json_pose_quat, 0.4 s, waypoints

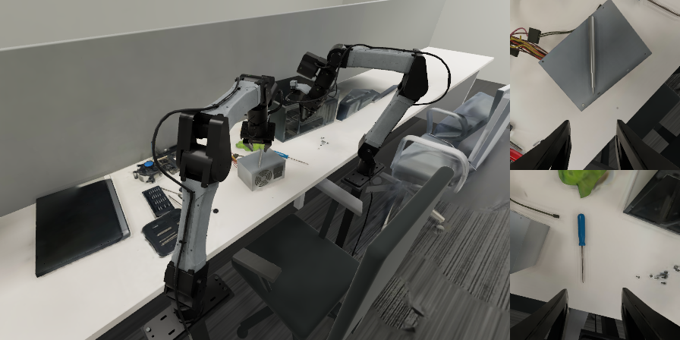R 239 -283 202, 31 9 -95, 27 -96 -1, 49. L 211 -13 185, 22 -24 -95, -75 -66 -1, 42. Camera -318 469 647, 59 -52 -61, -66 -75 0
{"right": {"position": [0.239, -0.283, 0.202], "rotation": [0.026, -0.977, -0.136, -0.164], "gripper": 0.049}, "left": {"position": [0.211, -0.013, 0.185], "rotation": [0.065, 0.899, -0.404, 0.153], "gripper": 0.042}}

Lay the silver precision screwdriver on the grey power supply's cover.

{"done": true}
